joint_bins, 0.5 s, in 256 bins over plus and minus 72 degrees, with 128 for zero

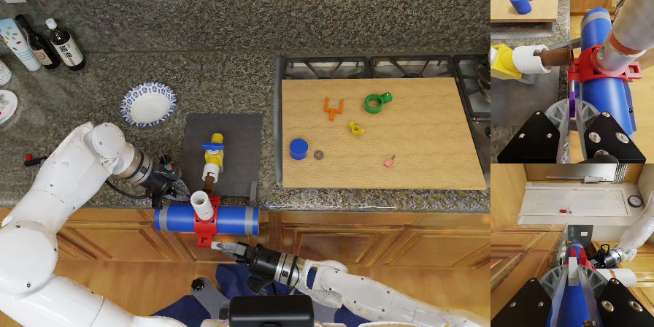R joints 99 37 -152 -125 -60 -6 -11, 277 127 63, 34 94 1, -1 -1 100, 14. L joints 124 45 -103 -88 -69 -7 -67, 414 222 88, -3 -49 -87, -100 6 0, 10. Camera -12 0 1031, 49 6 -87, 0 -100 -7

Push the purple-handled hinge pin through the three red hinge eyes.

128 127 128 127 128 129 128 0 131 129 127 130 128 127 129 0
